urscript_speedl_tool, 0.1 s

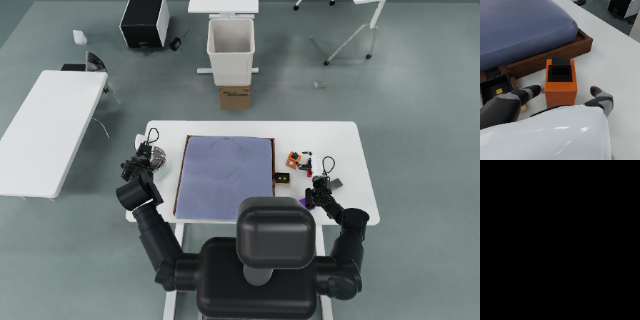R 283 1155 680, -74 50 45, 52 -1 85, 59, tips 9 145 168, 8 216 171, -6 152 121, -27 157 118, -48 161 114. L -445 1064 671, -25 97 6, 20 0 98, 47, tips 38 120 189, 41 181 195, 43 128 145, 61 132 143, 79 133 137. Camera 1241, -1 86 50, 100 1 0

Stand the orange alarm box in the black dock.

speedl(in_tool([0.004, -0.011, 0.025, 0.03, 0.04, -0.02]), a=5) # right
rq_move(171) # right
set_thumb([0.000, 0.046, -0.020]) # right
set_index([-0.011, -0.112, 0.016]) # right
set_middle([0.000, 0.000, 0.000]) # right
set_ring([0.000, 0.000, 0.000]) # right
set_little([0.000, 0.000, 0.000]) # right
speedl(in_tool([0.000, 0.000, 0.000, 0.00, 0.00, 0.00]), a=5) # left
rq_move(52) # left
set_thumb([0.000, 0.000, 0.000]) # left
set_index([0.000, 0.000, 0.000]) # left
set_middle([0.000, 0.000, 0.000]) # left
set_ring([0.000, 0.000, 0.000]) # left
set_little([0.000, 0.000, 0.000]) # left
